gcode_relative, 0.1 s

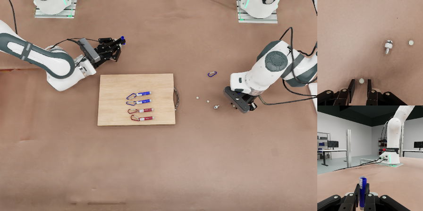R 256 -145 88, -63 77 0, 77 63 -1, 13. L 523 365 13, 6 -8 -99, -77 -64 0, 26. Camera 872 23 1030, -32 0 -95, -1 100 0

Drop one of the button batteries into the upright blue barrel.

T1 G91 G1 X0.0 Y0.0 Z0.0 A0.0 B0.0 C0.0 S0.2
T2 G91 G1 X0.0 Y0.0 Z0.0 A0.0 B0.0 C0.0 S22.6
